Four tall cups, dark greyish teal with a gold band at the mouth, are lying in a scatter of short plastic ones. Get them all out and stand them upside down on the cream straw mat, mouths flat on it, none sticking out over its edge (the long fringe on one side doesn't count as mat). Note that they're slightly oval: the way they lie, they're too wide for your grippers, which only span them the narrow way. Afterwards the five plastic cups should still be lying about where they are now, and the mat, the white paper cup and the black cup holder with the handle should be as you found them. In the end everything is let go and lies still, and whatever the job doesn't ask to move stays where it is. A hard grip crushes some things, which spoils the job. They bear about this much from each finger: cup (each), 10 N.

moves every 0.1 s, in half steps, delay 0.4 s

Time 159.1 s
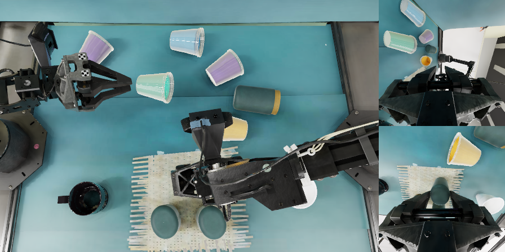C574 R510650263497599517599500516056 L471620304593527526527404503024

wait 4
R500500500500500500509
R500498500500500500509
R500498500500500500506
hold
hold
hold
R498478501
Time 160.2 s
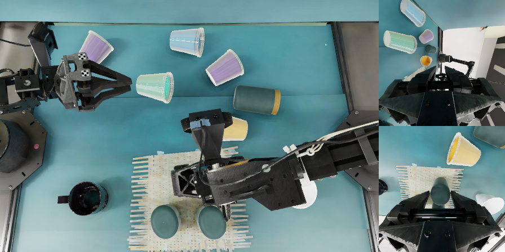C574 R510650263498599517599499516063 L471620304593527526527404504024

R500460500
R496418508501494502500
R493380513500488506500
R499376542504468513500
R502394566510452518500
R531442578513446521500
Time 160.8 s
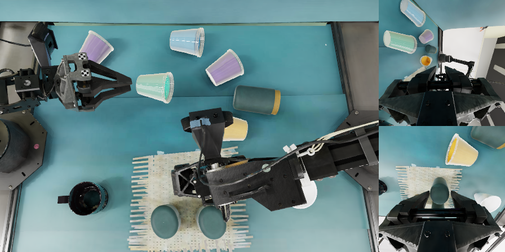C574 R511648263500598518599497516064 L471620304593527526527404504024

R561486573512446519500
R580516561513442521500
R588532554511442522500
R592538551512442524500
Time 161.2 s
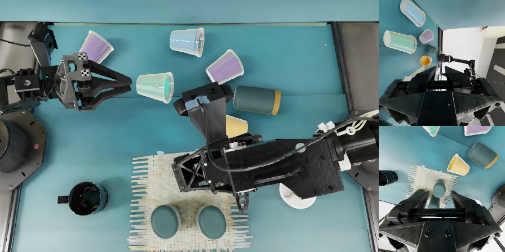C574 R511631269490598520592501538064 L471620304593527526527404504024

R592540551512442525500
R587542548515446529500
R582544545519448532500
R578548542525454534500
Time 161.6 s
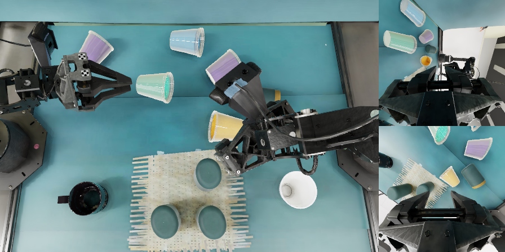C574 R525633280472594519571507570064 L471620304593527526527404504024

R577554545530458535500
R577562545539464530500
R576570549542474527500
R568570541541482516500
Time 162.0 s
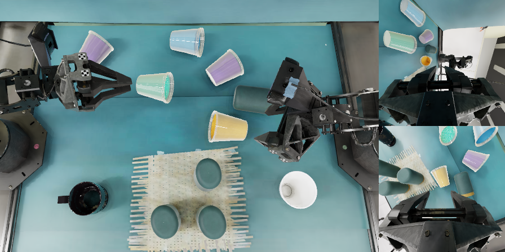C574 R540639288450585514540508591064 L471620304593527526527404504024

R559566540537488511500
R543552528527494504500
R531538518517498501500
R519528507508500498500
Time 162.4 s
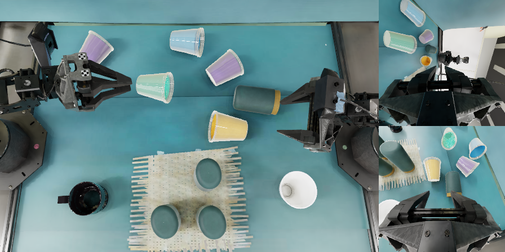C574 R553649296431570519517490598064 L471620304593527526527404504024

R511520501
R506516500
R506514500
R506514498
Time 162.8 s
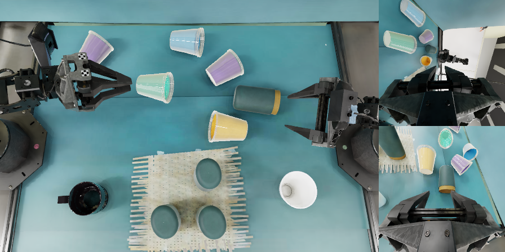C574 R559655301427563526513475596064 L471620305593527526527404504024

R506514498
R504510499
R502506499
hold
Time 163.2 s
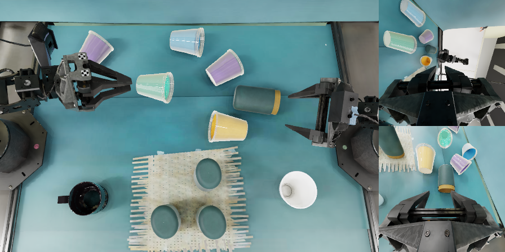C574 R560656301427562527514474596064 L471620305593527526527404504024

hold
hold
hold
R498508501500500500461 L502498499500500500540
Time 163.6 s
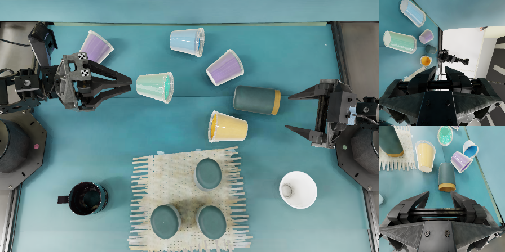C574 R561657301428563527514474596064 L471620305593527526527404504024

R499516503500500500461 L502500499500500500540
R494528506498502501475 L500500500500500500526
R487532511499504503495 L500498500502500499507
R475528514
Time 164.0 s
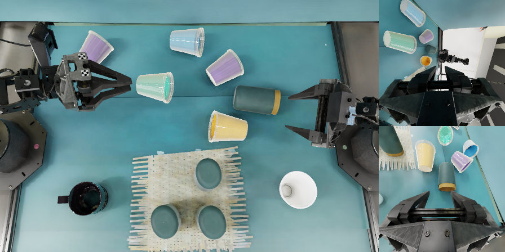C574 R561657301428564527514474596057 L471620305593527526527404504031

R471524513
R469512514
R468504510
R475496508
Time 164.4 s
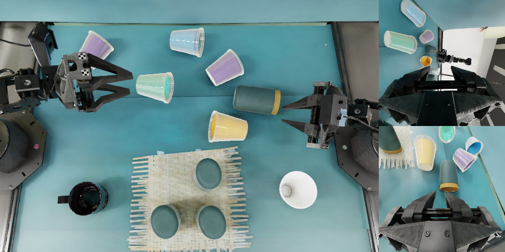C574 R559662302428564527513475596025 L471620305593527527527404504063

R485492505
R489490504
R490490501
R490490503
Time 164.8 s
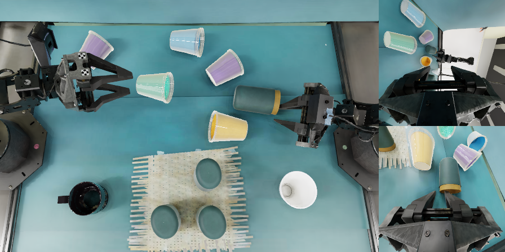C574 R556667303429565527515476596025 L471620305593527527527404504063

R492490502
R492490502
R494494502
R496496501
hold
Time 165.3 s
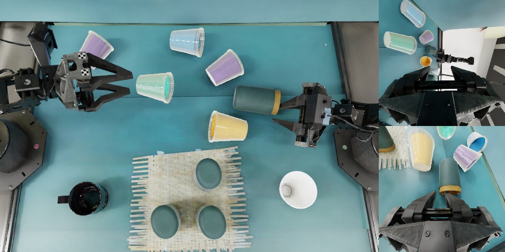C574 R555667304429565527515476596025 L471620305593527527527404503063

hold
hold
hold
R501502502497500499480
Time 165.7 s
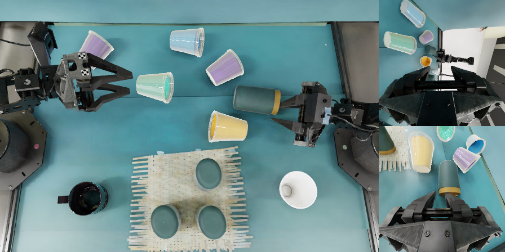C574 R554666304428564528515475596025 L471620305593527527527404503063

R500502500497500499480
R501500502498502501492
R501500504
hold
hold
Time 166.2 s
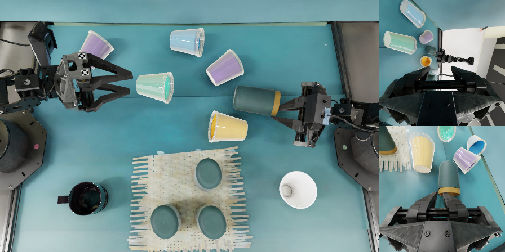C574 R554666303428564527514476596010 L471620305593527527527404503063

R503500501500500500506
hold
hold
hold
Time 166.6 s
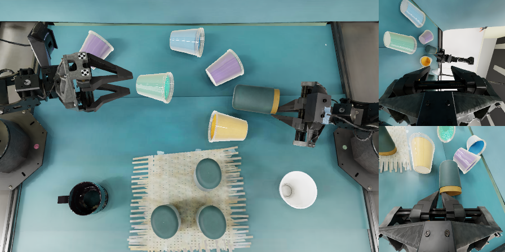C574 R554665304428563527515476596006 L471620305593527527527404503063

hold
R499496498 L515504495498502501500
R497490499499498504500 L529506493498504501500
R496484499498496507500 L563508486498508501500
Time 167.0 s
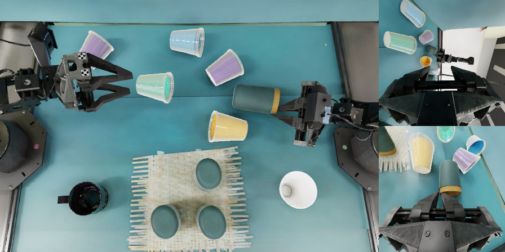C574 R554665304428563527515476596006 L471620305593527527527404503063

R492478502499494511500 L584512482499512503500
R492470501500492513500 L610518476499514503500
R489466499500490515500 L624520473499514503500
R487460500499488517500 L629518471496512501500
R487460500499486517500 L631518471498512501500
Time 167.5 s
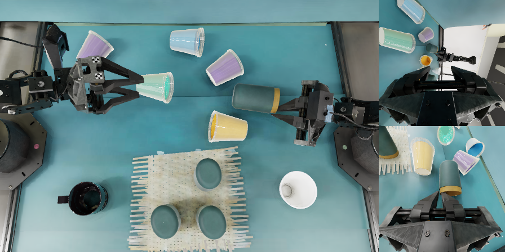C574 R553664304425562525514478596006 L478623303593529523529404503063

R480458502498482521500 L626518473498510501500
R473452500499478523500 L621514476498508501500
R465450501496474527500 L601508481498506501500
R461450502495470529500 L585504484498506501500
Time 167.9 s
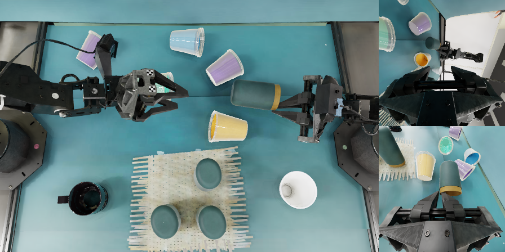C574 R552658304419555520512481598005 L499628299593533515533406501063

R463458503495470529500 L561494487
R465464503493474525500 L544490492
R473472502495480518500 L526486496
R480480502496486514500 L512482498
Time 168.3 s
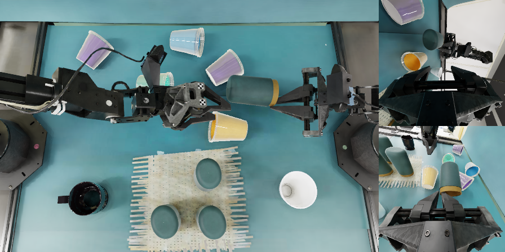C574 R547650303410542508502486599005 L519634294593535510535406500063

R487488504499492509500 L504480501
R493494504 L502478499
R495496504 L502478499
R497498505 L503478501
